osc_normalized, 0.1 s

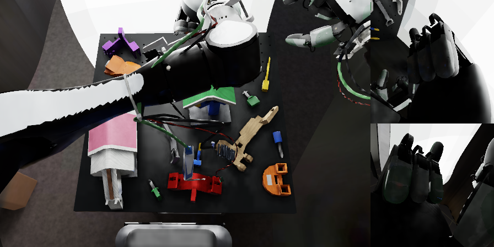R 602 -203 188, 5 96 -28, -89 -8 -46, 64, tips 39 114 70, 42 28 81, 23 76 1, 39 72 -12, 53 71 -25. L 501 -16 214, 5 -28 -96, 99 10 2, 94, tips 28 -133 77, 31 -13 89, 15 -76 10, 30 -76 -4, 44 -76 -15. Camera 144 0 700, 39 3 -92, 2 -100 -3

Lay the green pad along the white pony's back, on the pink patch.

[0.000, 0.000, 0.000, 0.000, 0.000, 0.000, -0.25, 0.000, 0.000, 0.000, 0.000, 0.000, 0.000, 0.000, 0.000, 0.000, 0.000, 0.000, 0.000, 0.000, 0.000, 0.000, 0.001, -0.003, -0.084, 0.001, 0.004, -0.002, -1.00, 0.000, 0.000, 0.000, 0.000, 0.000, 0.000, 0.000, 0.000, 0.000, 0.000, 0.000, 0.000, 0.000, 0.000, 0.000]
